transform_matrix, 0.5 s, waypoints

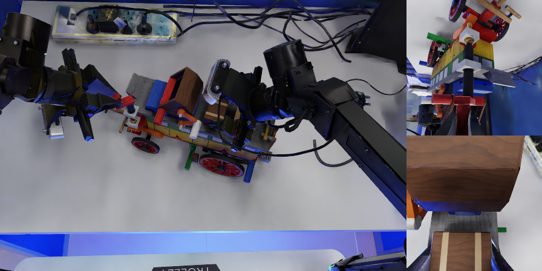R 319 -68 183, 22 67 -71, 95 -32 -1, 50. L 324 115 225, 18 -67 -72, 97 26 -1, 13. Camera -4 10 856, 38 -7 -92, -4 -100 6
right matrix: 0.238 0.946 0.221 0.319 0.671 -0.325 0.666 -0.068 0.702 -0.010 -0.712 0.183; gripper: 0.050
left matrix: -0.189 0.966 0.176 0.324 0.692 0.258 -0.674 0.115 -0.697 -0.006 -0.717 0.225; gripper: 0.013

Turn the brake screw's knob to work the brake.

right matrix: 0.235 0.948 0.215 0.319 0.671 -0.318 0.670 -0.068 0.704 -0.013 -0.711 0.183; gripper: 0.009
left matrix: -0.173 0.970 0.168 0.340 0.688 0.241 -0.684 0.112 -0.705 -0.003 -0.710 0.223; gripper: 0.000
